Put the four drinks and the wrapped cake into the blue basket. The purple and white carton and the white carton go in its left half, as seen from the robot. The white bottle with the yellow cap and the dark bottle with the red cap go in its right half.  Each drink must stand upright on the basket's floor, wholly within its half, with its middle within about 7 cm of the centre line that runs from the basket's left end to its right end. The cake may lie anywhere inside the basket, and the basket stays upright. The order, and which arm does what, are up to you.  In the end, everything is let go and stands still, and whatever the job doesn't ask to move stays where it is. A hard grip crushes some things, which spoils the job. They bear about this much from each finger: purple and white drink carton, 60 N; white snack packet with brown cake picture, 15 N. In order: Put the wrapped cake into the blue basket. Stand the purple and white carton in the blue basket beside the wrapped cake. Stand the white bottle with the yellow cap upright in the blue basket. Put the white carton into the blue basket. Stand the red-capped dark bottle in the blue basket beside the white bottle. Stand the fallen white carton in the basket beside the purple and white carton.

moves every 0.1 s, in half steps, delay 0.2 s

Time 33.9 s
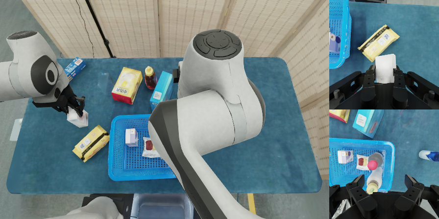C568 R517635296499600500599501512085e557545185 L413665308503595469400501494030e432544225

L608468418
L609472419
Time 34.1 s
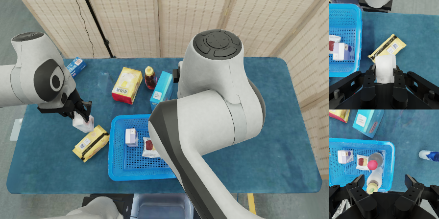C568 R517635296499600500599501512085e557545185 L425662299503595469400501494030e434543214

L611480416
L611502416
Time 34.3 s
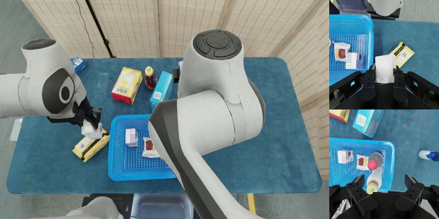C568 R517635296499600500599501512085e557545185 L436659291503595469400501494030e435544203

L609516417
L588550435
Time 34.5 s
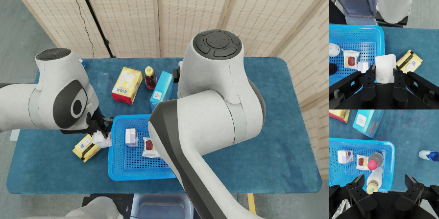C568 R517635296499600500599501512085e557545185 L447658282503595469400501494030e435546194

L567576454
L537608476
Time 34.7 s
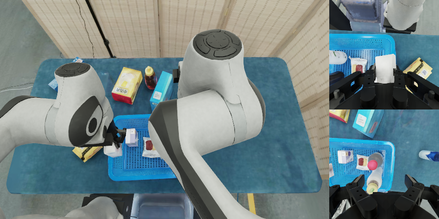C568 R517635296499600500599501512085e557545185 L457662274502595469400500494030e435547190

L523620487
L512598499
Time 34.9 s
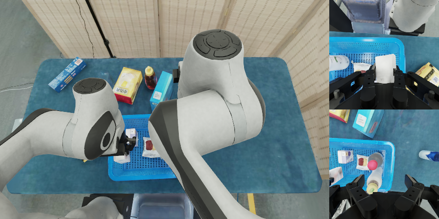C568 R517635296499600500599501512085e557545185 L461672271502595469400501494030e435546194

L507572504
L504536505
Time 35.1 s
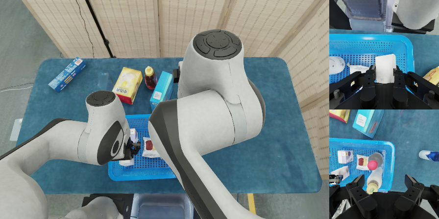C568 R517635296499600500599501512085e557545185 L462684270502595468400500494030e437544204

L502524501
L503510499
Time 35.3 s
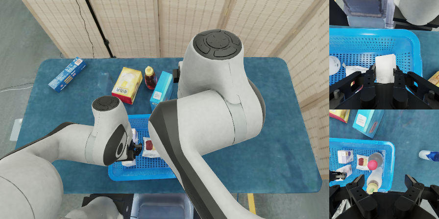C568 R517635296499600500599501512085e557545185 L463689271503595469400501494030e438543210

hold
hold
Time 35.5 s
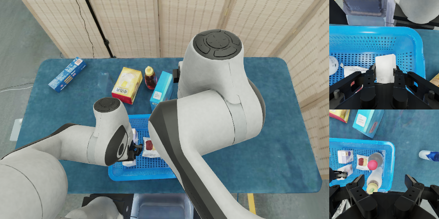C568 R517635296499600500599501512085e557545185 L462690270503595469400501494030e438543212

hold
L502500501503502499524
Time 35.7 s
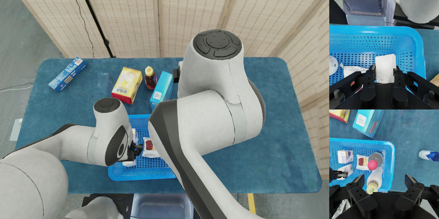C568 R517635296499600500599501512085e557545185 L462690270503595469400501494030e439543212

L502498501501502498524
L498488499500500500524
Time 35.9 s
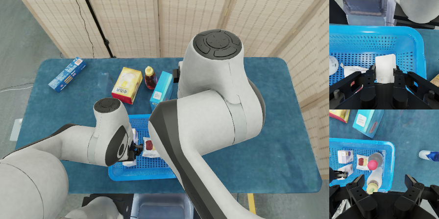C568 R517635296499600500599501512085e557545185 L463690271503595469400501494030e439543212

L498478499500500500517
L498448499500500500508
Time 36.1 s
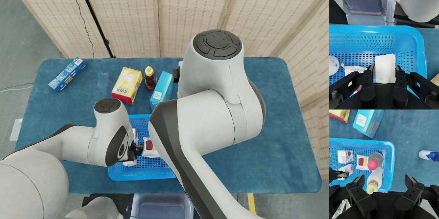C568 R517635296499600500599501512085e557545185 L463689271503595469400501494046e438543211

L496424498
L496412498499500502531
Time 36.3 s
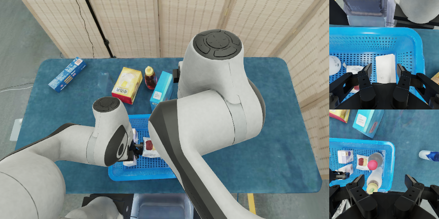C568 R517635296499600500599501512085e557545185 L463685271503595470400502495054e437544205

L497416496499500502531
L497444496499500502527
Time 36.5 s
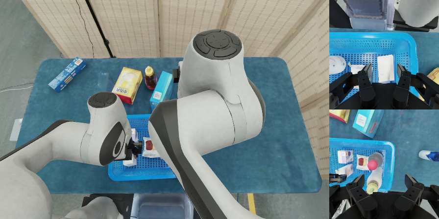C568 R517635296499600500599501512085e557545185 L463676271503595470400502495058e435545197

L496464498500498500519
L496490498500498500510
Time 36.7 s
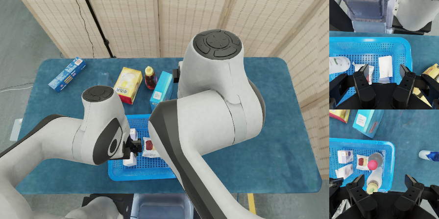C568 R517635296499600500599501512085e557545185 L463669271503595470400501495075e434547190

hold
hold
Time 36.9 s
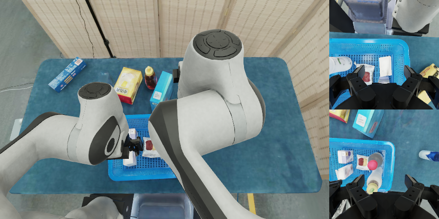C568 R517635296499600500599501512085e557545185 L463667271503595470400502494085e433547188

hold
hold
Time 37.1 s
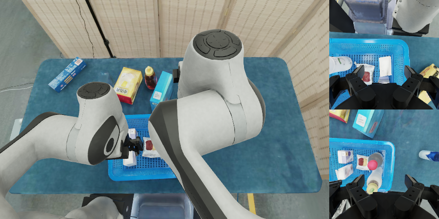C568 R517635296499600500599501512085e557545185 L463667271503595470400502494085e433547188

hold
hold
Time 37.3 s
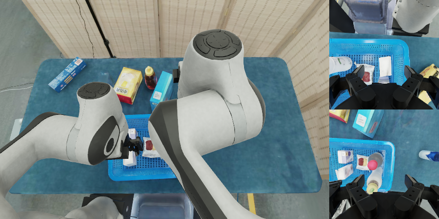C568 R517635296499600500599501512085e557545185 L463667270503595470400502494085e433547188

hold
hold
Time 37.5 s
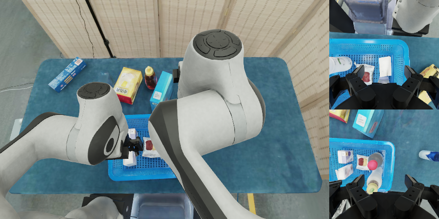C568 R517635296499600500599501512085e557545185 L463667270503595470400501494085e433547188

hold
hold
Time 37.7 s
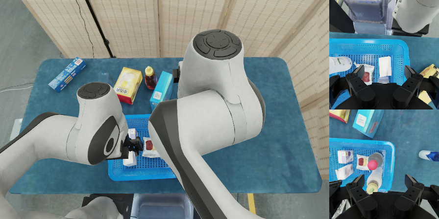C568 R517635296499600500599501512085e557545185 L463667270503595470400501494085e433547188

hold
hold
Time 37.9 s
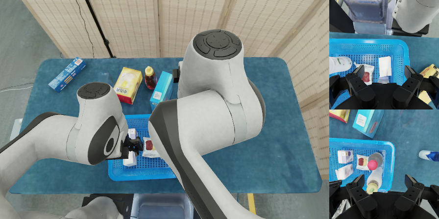C568 R517635296499600500599501512085e557545185 L463667270503595470400501494085e433547188

hold
